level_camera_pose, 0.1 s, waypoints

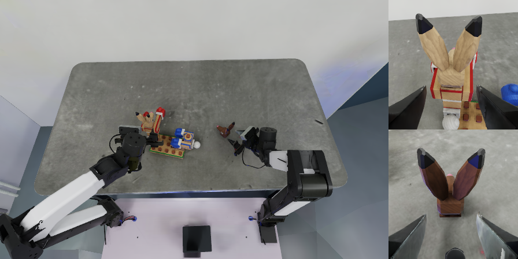R 185 875 439, -61 52 60, 70 1 71, 55. L -183 700 378, 7 48 87, 100 0 -8, 55. Camera 918, 0 88 48, 100 0 0
R546719360439552560570501571055 L454675345507548587600500492055

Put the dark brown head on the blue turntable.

R545717360438550560569500572055 L454675345508548587600499492055
